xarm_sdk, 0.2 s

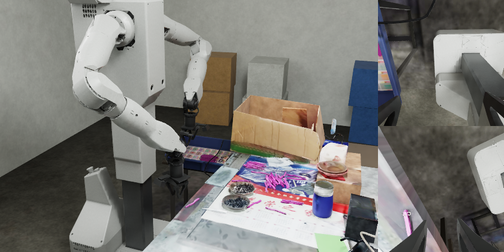R 360 -314 47, -1 0 -100, -90 43 1, 33. L 224 201 72, -2 0 -100, -1 -100 0, 89. Base. Camera 938 -1672 888, -34 88 -34, 93 36 0
right.set_servo_cartesian([360.2, -314.4, 47.2, 179.7, -0.2, -115.2])
right.set_gripper_position(312)
left.set_servo_cartesian([223.6, 200.6, 72.0, 180.0, 0.9, -0.4])
left.set_gripper_position(842)
base.move(0.0, 0.0, 0.0)

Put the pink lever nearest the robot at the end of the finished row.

right.set_servo_cartesian([360.2, -314.4, 47.2, 179.7, -0.3, -115.3])
right.set_gripper_position(311)
left.set_servo_cartesian([223.7, 200.4, 71.7, 180.0, 1.0, -0.4])
left.set_gripper_position(841)
base.move(10.1, 0.3, 0.0)
